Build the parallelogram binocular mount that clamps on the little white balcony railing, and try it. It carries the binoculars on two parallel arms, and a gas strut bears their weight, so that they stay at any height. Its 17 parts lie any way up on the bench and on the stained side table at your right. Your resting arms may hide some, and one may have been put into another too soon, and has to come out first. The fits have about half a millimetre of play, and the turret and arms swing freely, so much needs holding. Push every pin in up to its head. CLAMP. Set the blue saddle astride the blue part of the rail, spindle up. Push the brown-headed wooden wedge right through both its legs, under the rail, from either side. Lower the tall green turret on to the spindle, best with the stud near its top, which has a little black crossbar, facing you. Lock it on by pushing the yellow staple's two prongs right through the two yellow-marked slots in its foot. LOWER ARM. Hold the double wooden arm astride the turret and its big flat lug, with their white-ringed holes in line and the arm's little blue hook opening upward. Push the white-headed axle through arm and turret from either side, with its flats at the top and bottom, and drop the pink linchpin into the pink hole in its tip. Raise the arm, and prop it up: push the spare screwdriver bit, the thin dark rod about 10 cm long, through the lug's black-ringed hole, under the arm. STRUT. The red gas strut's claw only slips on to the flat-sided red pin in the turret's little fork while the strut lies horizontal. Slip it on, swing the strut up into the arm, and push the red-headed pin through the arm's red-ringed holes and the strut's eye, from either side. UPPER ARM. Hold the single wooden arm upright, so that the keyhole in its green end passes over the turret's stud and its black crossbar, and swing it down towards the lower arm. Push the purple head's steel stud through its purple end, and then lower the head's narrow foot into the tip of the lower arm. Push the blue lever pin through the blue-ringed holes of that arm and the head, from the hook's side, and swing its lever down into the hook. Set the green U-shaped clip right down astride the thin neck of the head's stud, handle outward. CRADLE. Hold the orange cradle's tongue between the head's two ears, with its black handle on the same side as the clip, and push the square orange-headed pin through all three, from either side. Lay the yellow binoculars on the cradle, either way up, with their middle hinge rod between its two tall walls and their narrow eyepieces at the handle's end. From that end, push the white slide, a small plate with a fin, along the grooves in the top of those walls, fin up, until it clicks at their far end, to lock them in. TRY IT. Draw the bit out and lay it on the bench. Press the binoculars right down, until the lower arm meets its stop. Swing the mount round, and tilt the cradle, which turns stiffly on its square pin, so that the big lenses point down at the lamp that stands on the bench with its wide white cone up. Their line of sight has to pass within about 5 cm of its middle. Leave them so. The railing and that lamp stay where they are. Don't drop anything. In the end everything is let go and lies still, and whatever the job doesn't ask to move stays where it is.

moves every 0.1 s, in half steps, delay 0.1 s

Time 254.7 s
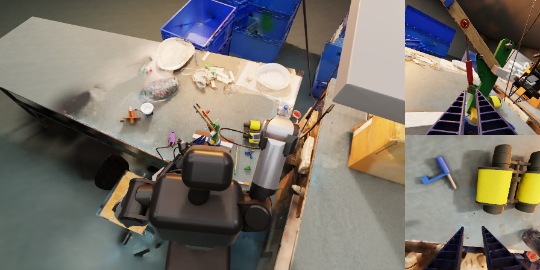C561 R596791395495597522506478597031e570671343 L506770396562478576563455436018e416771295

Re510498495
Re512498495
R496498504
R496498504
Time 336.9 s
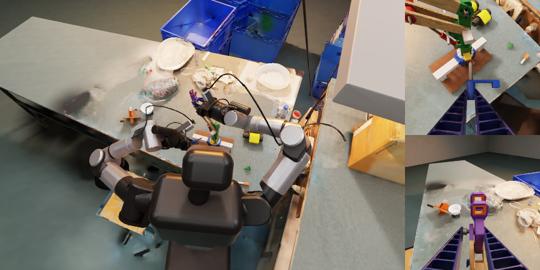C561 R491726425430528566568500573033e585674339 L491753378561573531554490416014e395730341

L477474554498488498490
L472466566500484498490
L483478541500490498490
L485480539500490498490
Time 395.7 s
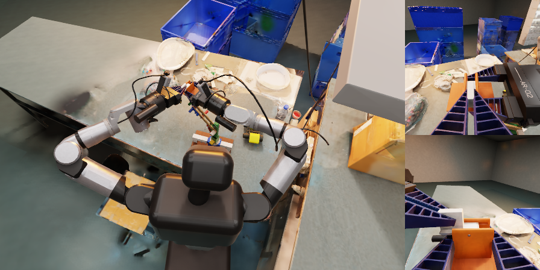C561 R481704429423504564563487577050e587686343 L481698422562522575578494438010e387680326

hold
L493502490
L487502483
L485502481
L485504481
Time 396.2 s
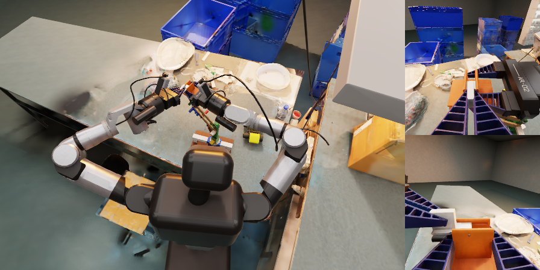C561 R482704430423504564563487576050e587686343 L479698420562522575578494438010e385680324

L485504481
L485504481
L482504477
L480506471
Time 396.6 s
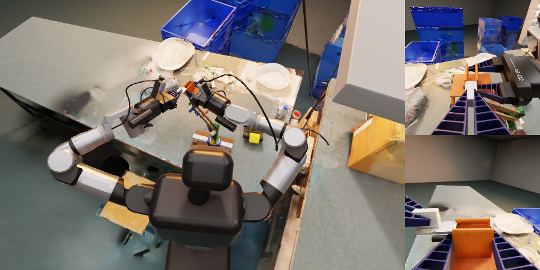C561 R482704430423504564563487576050e587686343 L475698416562522576578494438010e382681319

R498500500500498500518 L468508470
R498500500500498500518 L458510471
R498502498500500500515 L447512485
R498502496 L440516496
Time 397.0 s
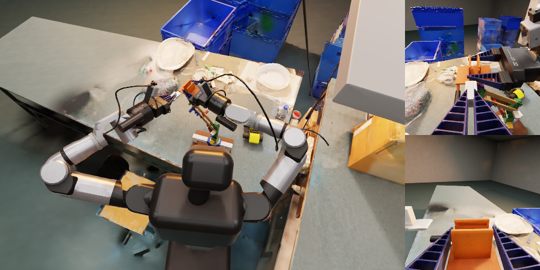C561 R482704430424504564563487576066e588686342 L468700410562521575578495437010e379682310

R519500477 L434514504
R543498459 L436514504
R540498469 L458510503
R540502471500502502500 L482502503
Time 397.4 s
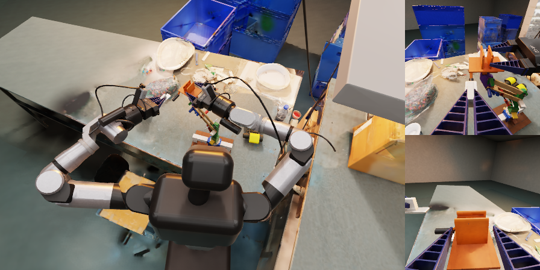C561 R487704425424504564563487576066e593685338 L456703410562522575578494437010e377684302

R552504467500504502500
R548506475500506502500
R549510485502510506509
R561516490503518510509
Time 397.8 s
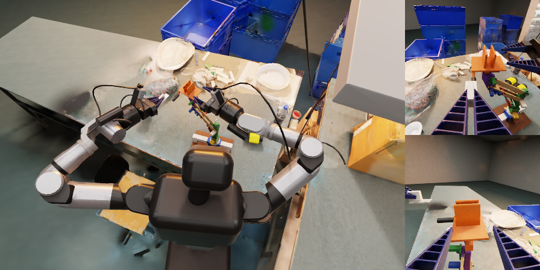C561 R497704420426502567566488574068e601687331 L455703410562522575578494438010e377685301

R572522493501522512505
R565524490499520510507
R566530494495522508507
R562528494494522506500
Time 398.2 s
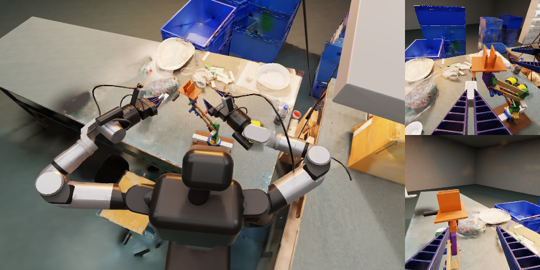C561 R512708419437497578578493562079e608691325 L455703410562522575578494438010e377685301

R562534492492522505506
R562538494490524503506
R558538494492522503500
R554540492490520503506
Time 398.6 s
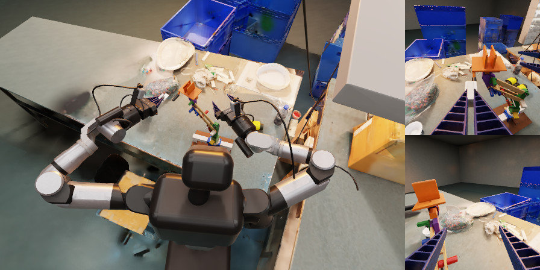C561 R525714419452499587588498548086e611692320 L455703410562522575578494438010e377685301

R558548494486522501505
R554544494488520501500
R550548495486520501505
R552554495484520499505
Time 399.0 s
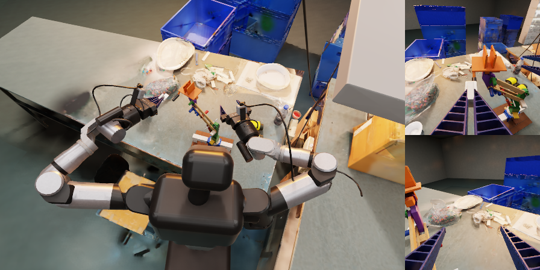C561 R536723418466506594594503534091e612692317 L455703410562522575578494438010e377685301

R550552493486518499500
R550554495484518499506
R548558495482518497505
R548556495482518497500
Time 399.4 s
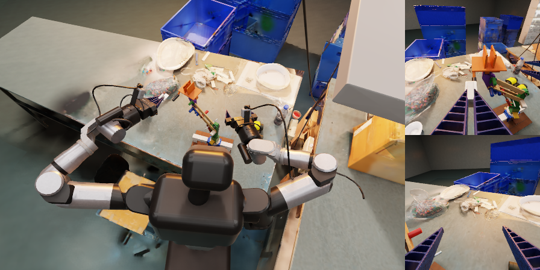C561 R546734417479518596598506521098e613693317 L455703410562522575578494438010e377685301

R544558495482516499500
R542558495482514497500
R546560497482514497500
R544560497482514497500
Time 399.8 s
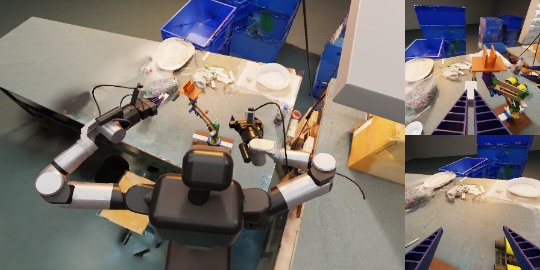C561 R556746416490531595599506509099e613694317 L455703410562522575578494438010e377685301

R544564497480512497500
R542562497480512499500
R542562497480512499500
R538564496480510497500
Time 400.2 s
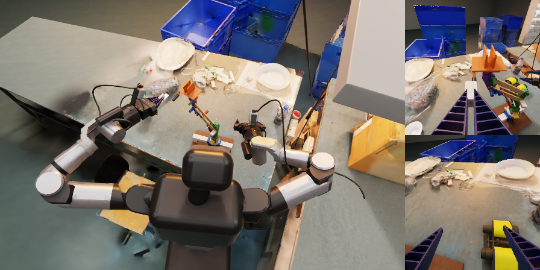C561 R565759415499544590600506499099e612695318 L455703410562522575578494438010e377685301

R540562495480510497500
R538564498480510499500e493498514
R540562497480508499500
R536554498482506499500
